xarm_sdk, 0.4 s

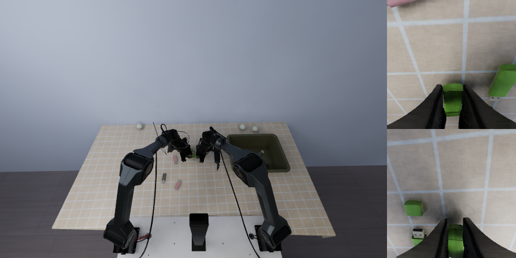R 402 -17 22, 7 26 -96, -100 3 -7, 16. L 404 34 21, -2 -42 -91, 100 -3 0, 17. Camera -70 9 866, 62 0 -78, -1 -100 -1
right.set_servo_cartesian([402.3, -16.9, 21.9, -176.0, 14.9, -90.8])
right.set_gripper_position(138)
left.set_servo_cartesian([404.3, 34.2, 20.7, -179.7, 24.8, 88.6])
left.set_gripper_position(147)

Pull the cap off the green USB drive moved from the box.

right.set_servo_cartesian([403.3, -32.6, 28.7, -176.8, 14.3, -91.6])
right.set_gripper_position(0)
left.set_servo_cartesian([405.8, 45.5, 29.7, -179.7, 20.8, 88.9])
left.set_gripper_position(0)
